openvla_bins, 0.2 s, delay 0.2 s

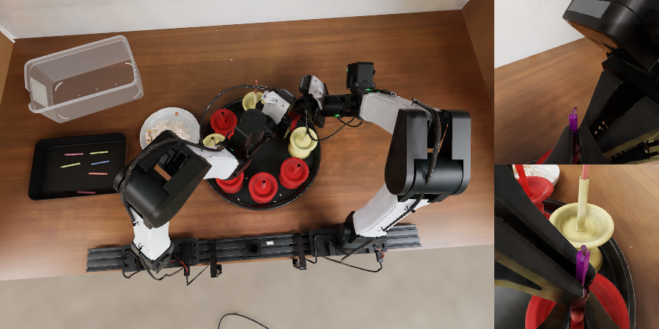R 127 -161 784, -87 -8 50, 26 -92 30, 10. L 115 -166 749, 66 -66 36, 75 63 -22, 3. Camera 812, -1 -29 -96

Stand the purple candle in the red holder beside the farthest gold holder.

128 128 128 128 128 128 15 127 129 128 127 128 127 36
